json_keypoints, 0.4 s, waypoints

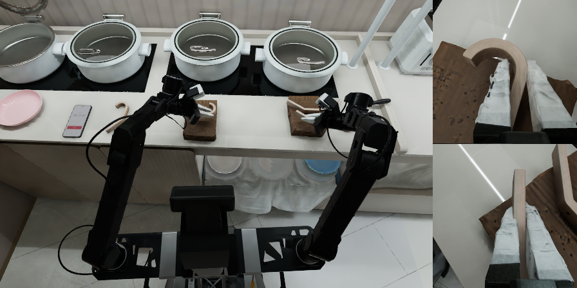R 445 -371 87, 56 61 -55, 73 -68 -1, 9. L 480 -9 90, 21 -81 -55, -97 -26 1, 15. Camera -94 -30 834, 50 0 -86, -3 -100 -2
{"right": {"points": [377.4, -444.4, 153.6, 434.3, -360.7, 87.5, 455.8, -380.6, 87.3]}, "left": {"points": [454.3, 88.4, 155.7, 463.3, -13.1, 90.1, 496.9, -4.1, 89.9]}}

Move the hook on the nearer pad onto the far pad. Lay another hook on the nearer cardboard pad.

{"right": {"points": [387.3, -434.2, 135.5, 447.2, -352.9, 69.8, 462.1, -366.3, 69.9]}, "left": {"points": [462.1, 74.4, 138.7, 478.5, -25.4, 73.4, 497.8, -20.2, 73.3]}}
